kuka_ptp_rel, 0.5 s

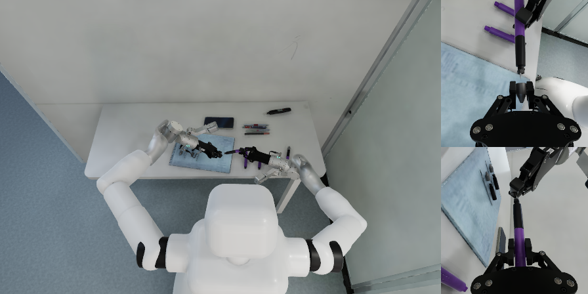R joints 42 40 -60 -73 -38 -41 -11, 513 -48 107, 38 92 -8, 13 3 99, 14. L joints -78 41 91 -70 -62 25 -57, 495 60 107, -1 -79 -62, -94 -21 28, 14. Camera -152 49 1179, 54 0 -84, 2 -100 1

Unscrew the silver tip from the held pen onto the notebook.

R: GRIP(0.0)
L: PTP_REL {A1 6.97, A2 15.49, A3 -4.93, A4 -21.31, A5 -10.81, A6 3.91, A7 33.23}
L: GRIP(0.0)
